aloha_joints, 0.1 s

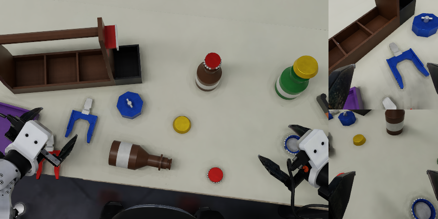R joints 3 -52 -18 -18 33 36 57, 259 -196 103, 52 68 -52, 75 -66 -11, 82. L joints 14 42 23 -26 -18 27 -41, 255 236 78, 78 -36 -51, -50 -85 -16, 82. Camera 80 3 967, 25 3 -97, 11 -99 0
[0.251, 0.738, 0.409, -0.456, -0.321, 0.475, -0.716, 1.00, 0.045, -0.911, -0.313, -0.313, 0.574, 0.631, 0.994, 1.00]

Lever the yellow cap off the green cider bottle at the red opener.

[0.251, 0.738, 0.409, -0.456, -0.321, 0.475, -0.716, 1.00, 0.049, -0.850, -0.318, -0.287, 0.550, 0.569, 0.955, 0.88]
